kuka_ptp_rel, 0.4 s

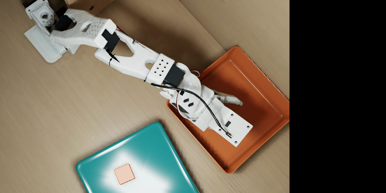R joints -20 53 -50 38 75, 365 137 63, 72 24 -65, 14 -97 -20, 54. Camera 354 -59 806, -17 14 -98, 64 76 0

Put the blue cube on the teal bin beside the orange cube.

PTP_REL {A1 -0.04, A2 0.54, A3 -1.05, A4 0.52, A5 -0.04}
GRIP(54.1)
